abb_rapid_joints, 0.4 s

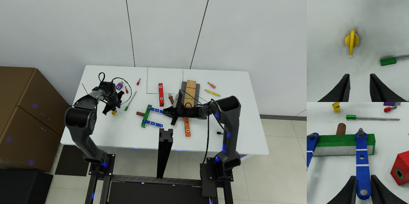R joints 20 119 -42 -63 -55 16, 304 -22 48, 22 86 -46, 97 -26 -1, 18. L joints -7 96 -59 -1 55 -66, 296 265 90, 0 -4 -100, 85 -52 2, 24. Camera -179 21 1016, 49 3 -87, 4 -100 -1
T_ROB_R: MoveAbsJ [20.2,119.4,-42.4,-63.2,-55.2,15.8], vmax, fine, tool0;
T_ROB_R: g_MoveTo 17.7;
T_ROB_L: MoveAbsJ [-6.6,96.4,-58.8,-1.4,54.8,-66.1], vmax, fine, tool0;
T_ROB_L: g_MoveTo 24.3;

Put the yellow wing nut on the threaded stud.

T_ROB_R: g_MoveTo 0.0;
T_ROB_L: MoveAbsJ [-3.7,96.9,-59.3,0.1,54.9,-60.5], vmax, fine, tool0;
